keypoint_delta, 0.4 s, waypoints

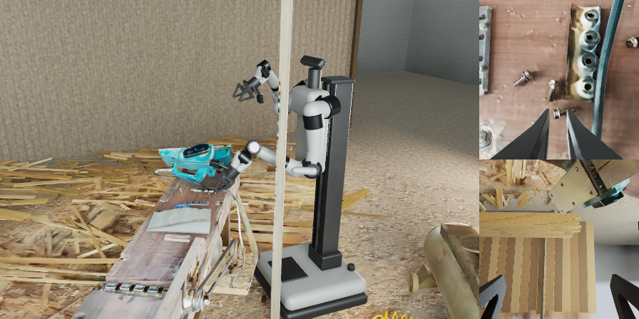R -10 446 2144, -75 60 -26, 34 2 -94, 89. L -101 791 1766, -63 78 1, 9 6 99, 15. Camera 818, 0 34 94, 100 0 0

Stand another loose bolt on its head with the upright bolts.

L501500503501500506500499497
